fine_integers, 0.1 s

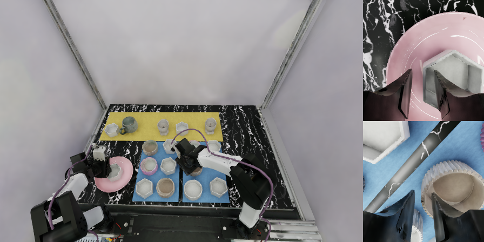R 256 -56 42, 27 26 -93, 70 -71 1, 24. L 251 380 39, 69 -9 -72, -12 -99 1, 30. Camera -121 -54 885, 65 4 -76, 4 -100 -2
25608,-5601,4236,-27299,-11228,-5396,2374,25109,38019,3890,28580,-1633,11496,2998

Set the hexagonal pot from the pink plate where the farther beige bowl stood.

25355,-6503,10858,-27359,-10851,-5656,2389,25418,38042,3983,28512,-1625,11672,0
